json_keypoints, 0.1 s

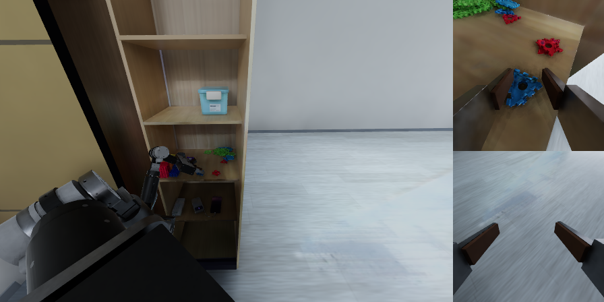R 703 -486 -211, 75 -1 -66, -2 -100 0, 74. L 603 653 25, 71 -29 -64, -34 -94 5, 37. Base. Head 40 29. Camera 113 35 584, 67 57 -48, 64 -77 -1
{"right": {"points": [613.5, -484.8, -131.0, 704.1, -439.5, -210.6, 702.3, -533.5, -210.6]}, "left": {"points": [517.8, 688.3, 101.9, 594.0, 626.8, 27.0, 613.0, 680.0, 24.0]}, "base": [0.0, 0.0, 0.000], "head": [0.698, 0.499]}

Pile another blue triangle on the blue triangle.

{"right": {"points": [613.6, -484.6, -131.1, 704.2, -439.3, -210.7, 702.4, -533.3, -210.7]}, "left": {"points": [517.5, 688.4, 101.7, 591.5, 620.9, 27.0, 614.9, 686.1, 23.5]}}
